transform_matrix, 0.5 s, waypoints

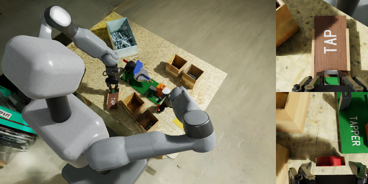R 471 -168 29, 1 34 -94, 100 -2 0, 74. L 370 148 40, -21 -16 -96, -60 80 0, 26. Camera -47 -406 1143, 41 33 -85, 63 -77 0
right matrix: 0.021 1.000 0.008 0.471 0.941 -0.022 0.337 -0.168 0.337 0.000 -0.942 0.029; gripper: 0.074
left matrix: -0.767 -0.604 -0.215 0.370 -0.583 0.797 -0.160 0.148 0.268 0.002 -0.963 0.040; gripper: 0.026

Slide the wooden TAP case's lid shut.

right matrix: 0.017 1.000 0.008 0.471 0.941 -0.019 0.338 -0.166 0.339 0.002 -0.941 0.030; gripper: 0.076
left matrix: -0.763 -0.613 -0.207 0.395 -0.592 0.790 -0.159 0.168 0.261 0.001 -0.965 0.038; gripper: 0.000
